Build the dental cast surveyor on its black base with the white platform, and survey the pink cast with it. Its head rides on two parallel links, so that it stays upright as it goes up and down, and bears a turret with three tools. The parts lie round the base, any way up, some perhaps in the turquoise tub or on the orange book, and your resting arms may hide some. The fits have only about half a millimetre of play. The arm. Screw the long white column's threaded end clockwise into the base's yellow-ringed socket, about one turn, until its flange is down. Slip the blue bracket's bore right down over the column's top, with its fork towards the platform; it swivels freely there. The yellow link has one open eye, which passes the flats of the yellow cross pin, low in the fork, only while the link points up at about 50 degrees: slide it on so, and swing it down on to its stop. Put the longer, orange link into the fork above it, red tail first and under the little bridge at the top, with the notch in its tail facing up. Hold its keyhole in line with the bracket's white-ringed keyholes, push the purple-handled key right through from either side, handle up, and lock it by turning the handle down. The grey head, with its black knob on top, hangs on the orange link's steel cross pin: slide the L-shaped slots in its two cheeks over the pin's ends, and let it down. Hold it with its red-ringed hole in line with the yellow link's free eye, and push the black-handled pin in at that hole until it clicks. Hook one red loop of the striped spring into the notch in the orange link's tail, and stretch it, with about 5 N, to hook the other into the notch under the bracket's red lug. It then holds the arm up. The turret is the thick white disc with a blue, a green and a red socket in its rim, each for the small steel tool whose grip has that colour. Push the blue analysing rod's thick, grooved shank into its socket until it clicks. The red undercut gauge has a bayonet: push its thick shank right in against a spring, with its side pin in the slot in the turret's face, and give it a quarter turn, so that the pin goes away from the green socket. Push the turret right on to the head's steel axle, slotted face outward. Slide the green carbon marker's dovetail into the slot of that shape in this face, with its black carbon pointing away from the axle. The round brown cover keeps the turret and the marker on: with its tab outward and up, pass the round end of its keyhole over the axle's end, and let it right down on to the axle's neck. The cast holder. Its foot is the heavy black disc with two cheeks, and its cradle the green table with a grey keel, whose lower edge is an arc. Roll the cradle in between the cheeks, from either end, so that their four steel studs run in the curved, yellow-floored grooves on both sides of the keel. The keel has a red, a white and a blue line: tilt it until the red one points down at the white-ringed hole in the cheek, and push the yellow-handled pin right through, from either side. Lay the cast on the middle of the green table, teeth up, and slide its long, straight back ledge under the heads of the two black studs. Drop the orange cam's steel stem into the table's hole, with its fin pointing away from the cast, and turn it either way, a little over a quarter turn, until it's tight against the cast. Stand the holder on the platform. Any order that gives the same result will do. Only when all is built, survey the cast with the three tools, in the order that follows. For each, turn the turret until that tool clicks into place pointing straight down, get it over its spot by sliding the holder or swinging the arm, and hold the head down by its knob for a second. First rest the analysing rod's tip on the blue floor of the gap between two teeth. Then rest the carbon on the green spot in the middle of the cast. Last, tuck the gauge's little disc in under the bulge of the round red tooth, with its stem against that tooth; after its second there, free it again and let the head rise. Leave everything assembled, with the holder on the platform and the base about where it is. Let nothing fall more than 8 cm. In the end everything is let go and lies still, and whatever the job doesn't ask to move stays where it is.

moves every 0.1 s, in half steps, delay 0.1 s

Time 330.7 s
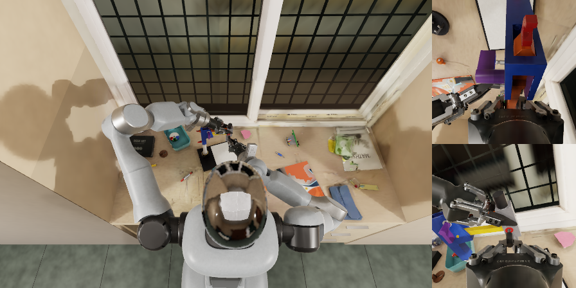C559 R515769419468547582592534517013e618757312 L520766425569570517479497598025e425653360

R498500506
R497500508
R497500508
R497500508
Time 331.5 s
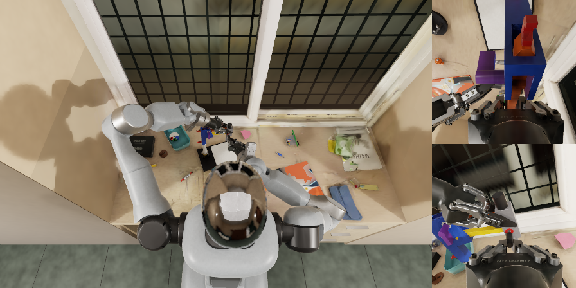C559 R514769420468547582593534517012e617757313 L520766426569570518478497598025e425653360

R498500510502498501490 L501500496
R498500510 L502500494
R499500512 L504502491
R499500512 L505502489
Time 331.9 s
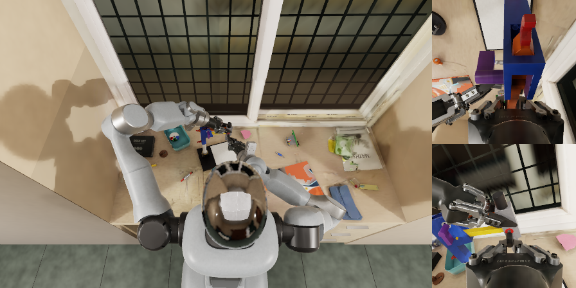C559 R514769421467547582592534518012e617757314 L519766426569570519477496597025e425653360

R499500509 L505502489
R500500507 L506502487
R500500507 L506502487
R500500507 L506502487
R500500507 L506502487
R500500507 L508502486
R500500507 L508500486
R501500506 L508500486
R501500506 L508502486
R500500507 L508502486
R500500507 L508502486
R501500506 L508500486
R501500506 L508500486
R501498496 L508502486
R501498484 L508502486
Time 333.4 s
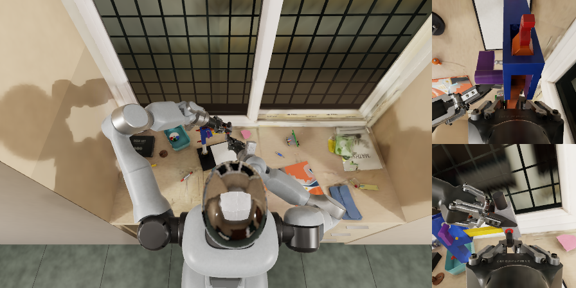C559 R514769421467547582592534518012e617757314 L519766427569570519477496597025e425653360

R502498487 L506502487
R502500494 L505500493
R501500498 L502500497
R500502500
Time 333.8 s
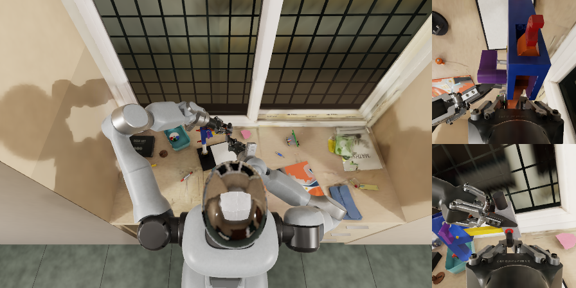C559 R514769420467547582592534518012e617757313 L520766425569570518478497598025e425653360

R497502500
R496502499
R496500499
R494498501
R497498500
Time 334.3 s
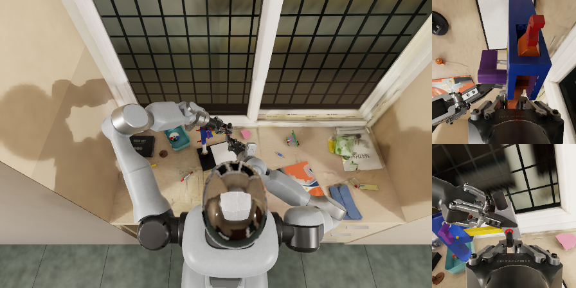C559 R514769420467546582592534518012e617757313 L520766425569570517478497598025e425653360

R497496500
R499498502
R500498503
R500500503
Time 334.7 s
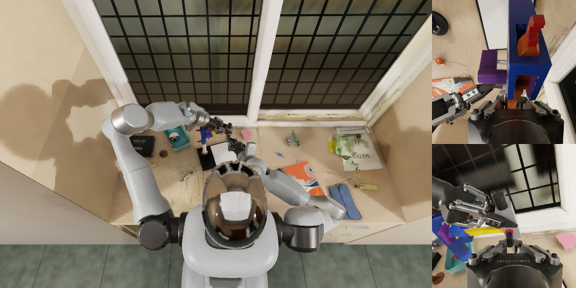C559 R514769420467547582592534517012e617757313 L520766425569570518478497598025e425653360

R500502503
R498502503
R496502502
R494500501
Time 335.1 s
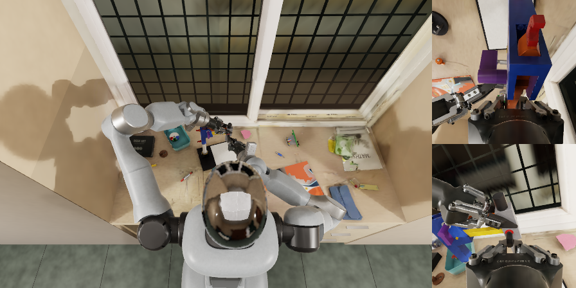C559 R514769421467546582592534518012e617757313 L520766425569570518478497598025e425653360

R496498499
R497500500
hold
R497502500504500501490
R497504500509502501490
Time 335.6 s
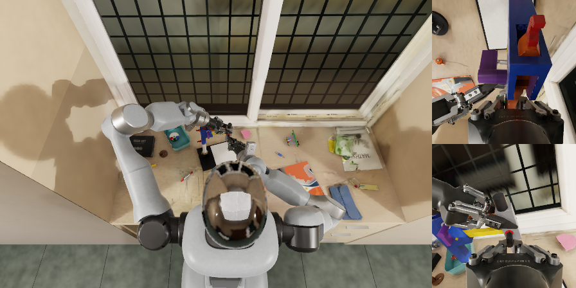C559 R514769421467546583592534518012e617757313 L520766425569570518478497598025e425653360

R498502499502500501490
R498500499491496499490
R498496499488494499490
R500494500490496498490e496498512
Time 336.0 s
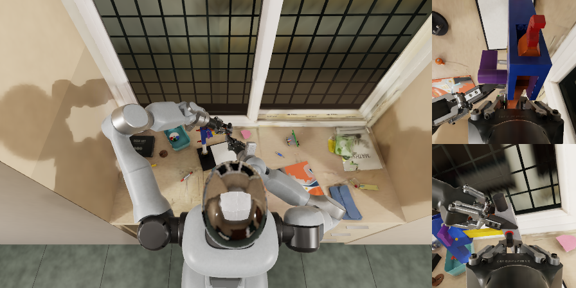C559 R514769421467546583592534518013e617757313 L520766425569570518478497598025e425653360

R498498499498500499490e497502500
R497502500508502503490
R497504498
R498504496
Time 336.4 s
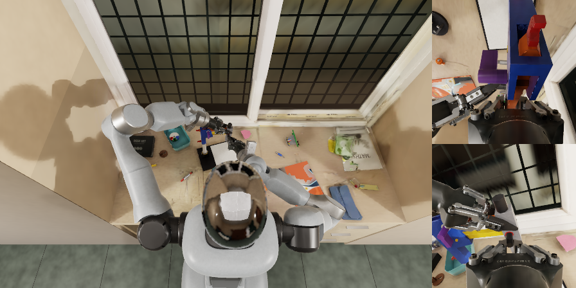C559 R514768422467547582592534518013e616757314 L520766425569570517478497598025e425653360

hold
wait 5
R498500499500500500514
R498500499500500500509
R498500499500500500507
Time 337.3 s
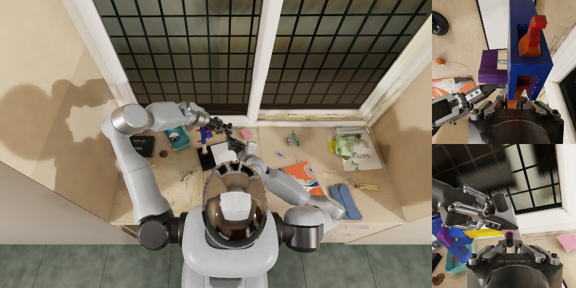C559 R514769421467546582592534518013e617757313 L520766425569570517479497598025e425653360

hold
hold
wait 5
L503500500500500500514
L503500500500500500509
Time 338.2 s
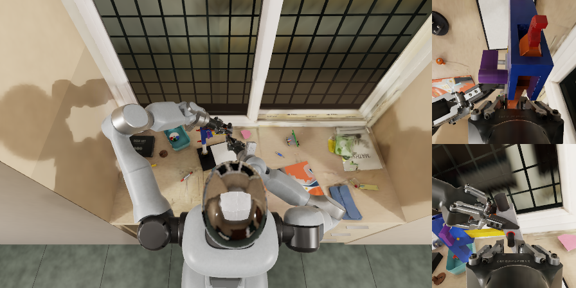C559 R513768421466546582592535518021e616757313 L520766425569570517479497598026e425653360

L502500501500500500507
L490502510
L490502510
L491502513
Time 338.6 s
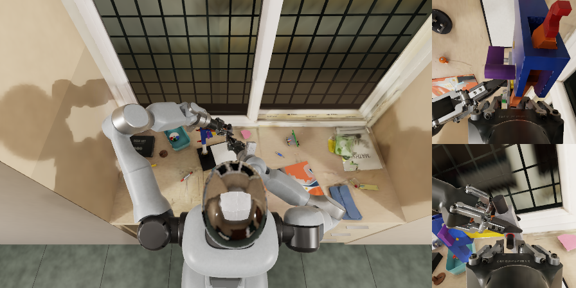C559 R513769421466546582592535518021e616757313 L521766423570570516480498598033e426653360

L491502513
L489502512
L491500513
L491500513
L491500513
L491500513
L489500512
L491502509
L493502507
L493502507
L493502507
L494502505
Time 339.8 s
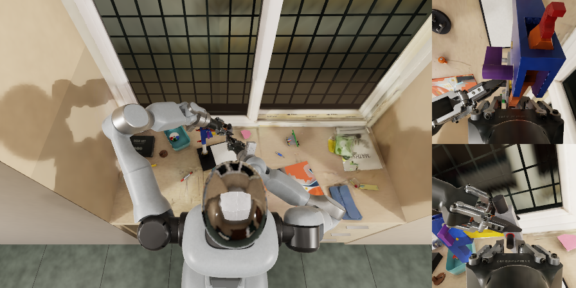C559 R514769421466546582592535518021e616757313 L521766424570570516480498598033e426654360

L497500505
hold
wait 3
R505494489 L478480497
R509488480 L457458492
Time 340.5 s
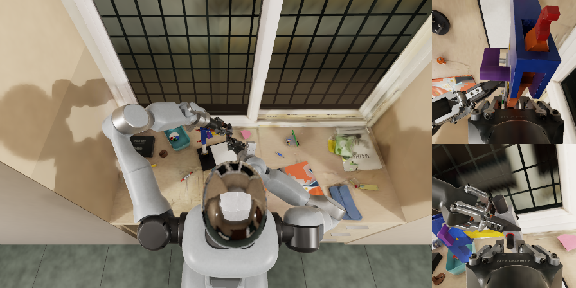C559 R514768421466546582592535518021e617757313 L520766424570570517479498598033e425653360

R510486475 L452452491
R510484475 L456456486
R511484474 L453454484
R510484475 L455456488
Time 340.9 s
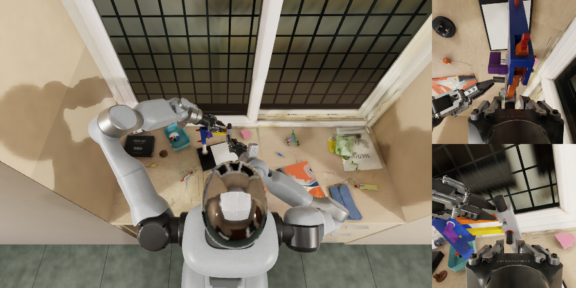C559 R515766417467546582592535518021e619756311 L512758423570570517479497598033e419648354

R506492485 L452460496499498502500
R502496494 L445462498498496503500
L440458502498494506500
L466474500
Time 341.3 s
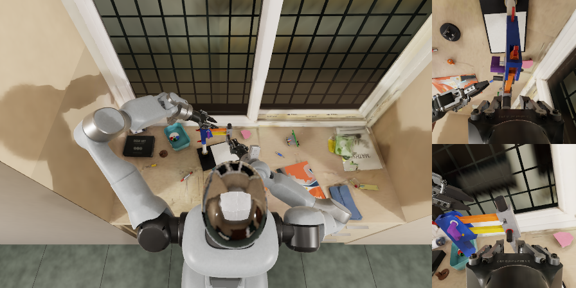C559 R516764414466546582592535518021e620755309 L501749422569571518477498597033e413643347

L461488507497494505500
L440498512494490508500
L425492523496488509500
L456492513498494506500
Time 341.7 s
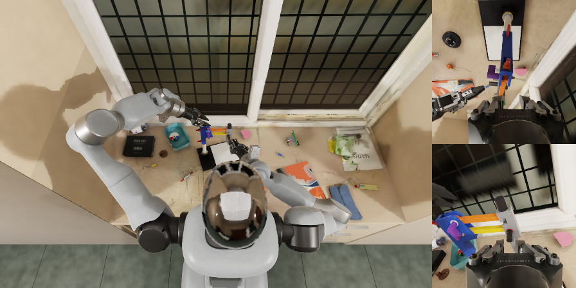C559 R516764414466546582592535518021e621755309 L491745424564574519473499596033e410640342

L457504516497492508508
L443514519495488511508
L430518527494486513506
L459508517497492508500
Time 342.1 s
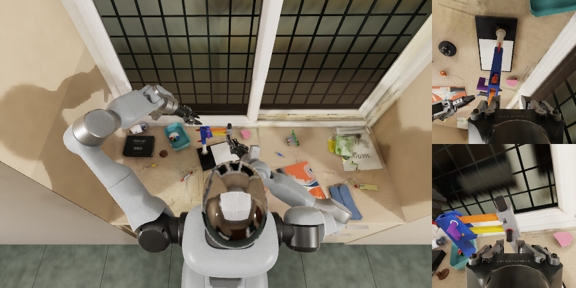C559 R517764414466546582592535518021e621755309 L479746428557579521465500594040e410639341

L461516517497492508510
L450528519495490511509
L436534526494488513507
L460522516497492508500
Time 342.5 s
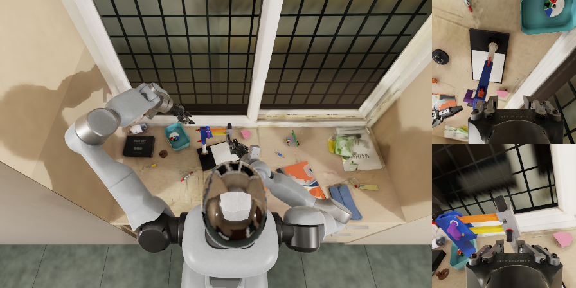C559 R517764414466546582592535518021e621755309 L469750432550584523458500591048e411640342

L464526516497492508509
L455536520496490509509
L443546526495488511507
L464528516497492508500
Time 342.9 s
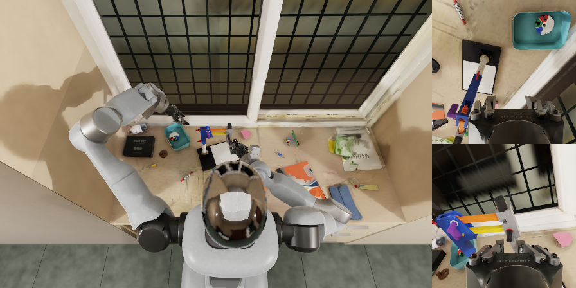C559 R517764414466546582592535518021e621755309 L462756435544587523453500588056e412641344

L469530517497492508509
L461540521496492509509
L448554522493490510506
L467532516495492507500
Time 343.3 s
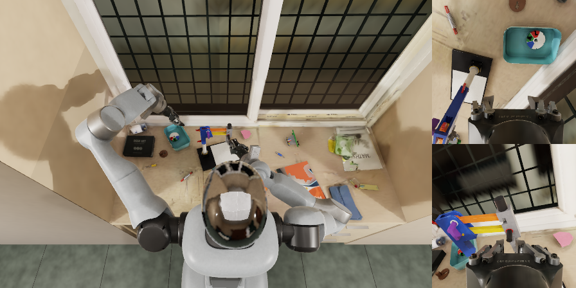C559 R517764414466546582592535518021e621755309 L452764440536590523447500585065e414645349

L471534517498492506509
L466546520497492508509
L457560519495490511507
L474536513497494508500
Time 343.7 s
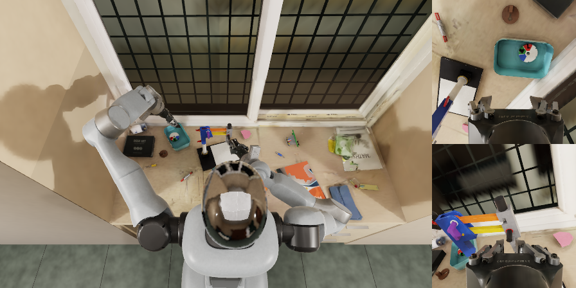C559 R517764414466546582592535518021e621755309 L446771443531592523443499582073e415650353

L477536516498496506500
L470550518498494506500
L464566516495492507500
L478540511497494505500
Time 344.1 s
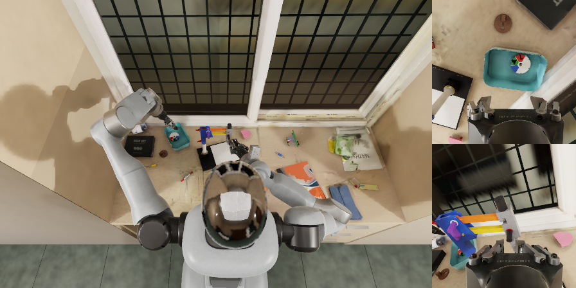C559 R517764414466546582592535518021e621755309 L439783446525594522438498579074e417657358

L484540513499494504500
L483552517499494504500
L478572511495494507500
L485542511
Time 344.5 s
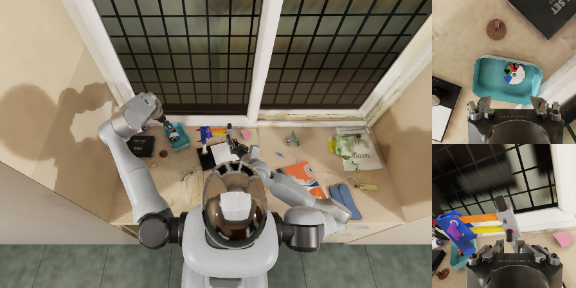C559 R517764414466546582592535518021e621755309 L435791448521595521435497576074e419663362

L494538513
L499544512
L500554503499500502500
L500540507
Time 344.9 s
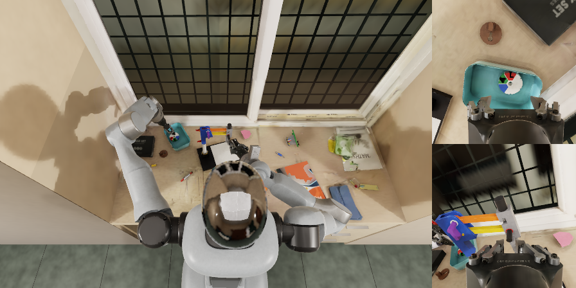C559 R517764414466546582592535518021e621755309 L433801450519596520434497575074e420672365

L504530508
L505526506
L507522505
L507516505
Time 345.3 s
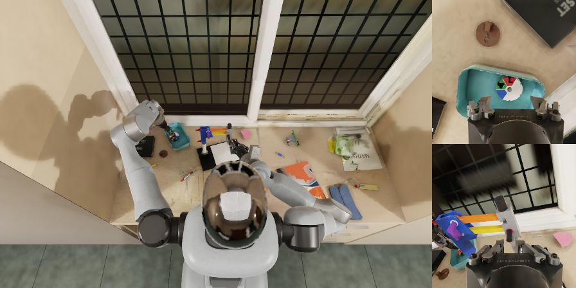C559 R517764414466546582592535518021e621755309 L432809450518596520434496575074e422678367

L506514502
L506512502
L506512502
L507512505
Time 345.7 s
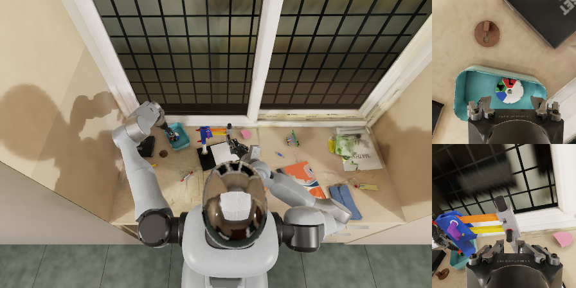C559 R517764414466546582592535518021e621755309 L432812450518596520434496575074e422680367

L507510505
L506506502
L506502502
L506500502
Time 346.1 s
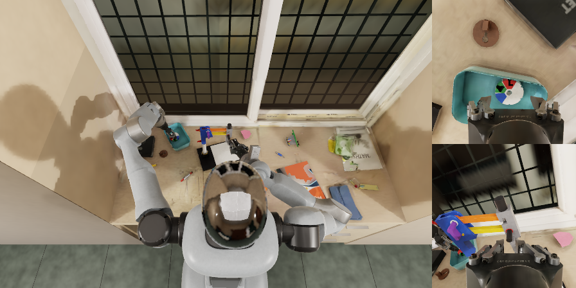C559 R517764414466546582592535518021e621755309 L433813451518596520434496575074e423682368

L506500502
L506500502
L506500502
L503502500
L501502498
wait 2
L503508500
L503516500500498500500
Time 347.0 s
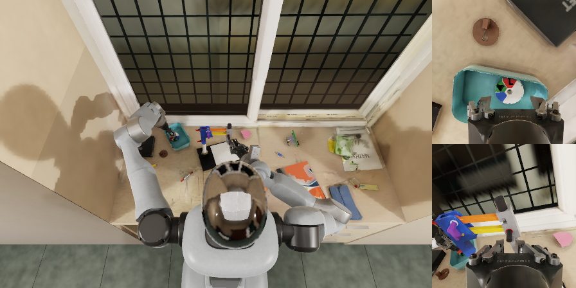C559 R517764414466546582592535518021e621755309 L433813451518596521434496575074e423682368

L503520500
L503518502501498498500
L502518504
L500518503
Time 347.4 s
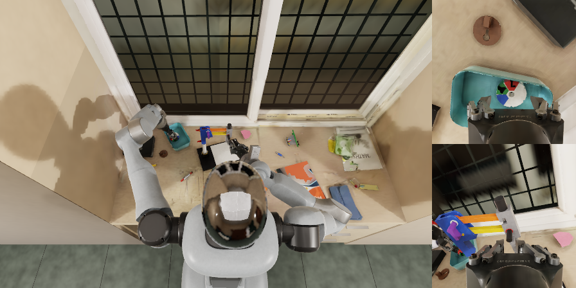C559 R517764414466546582592535518021e621755309 L434817451518596521433497574074e423685368

L499514504
L499506504
L500506503
L502510501
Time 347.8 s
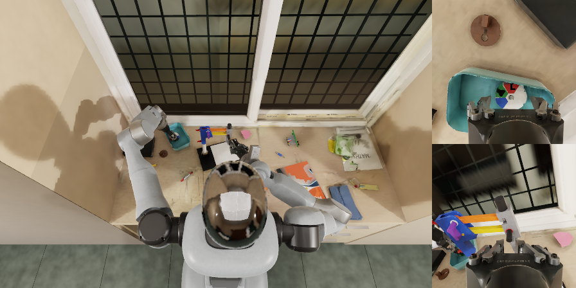C559 R517764414466546582592535518021e621755309 L434820451518596521433497574074e424688369

L502514501
L502510504
L502504504
hold
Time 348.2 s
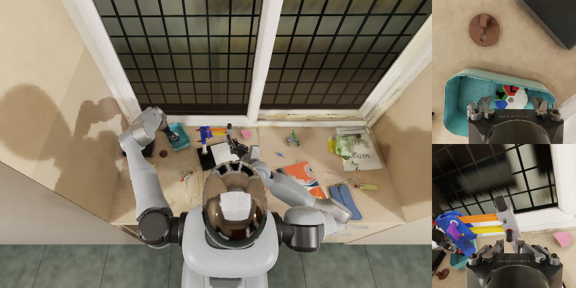C559 R517764414466546582592535518021e621755309 L434822452518596521433496574074e424690369

hold
hold
L500500500500500500460
L500500500500500500460
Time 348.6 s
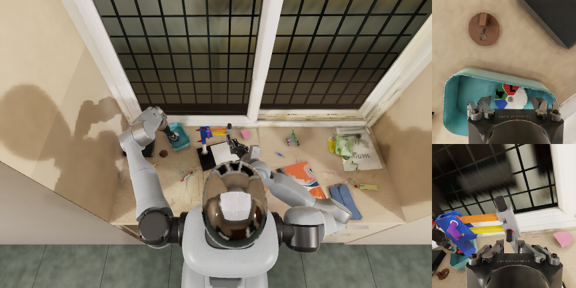C559 R517764414466546582592535518021e621755309 L434822452518596521433496574070e424690369

L500500500500500500460
L500500500500500500460
L500500500500500500460
L500500500500500500460
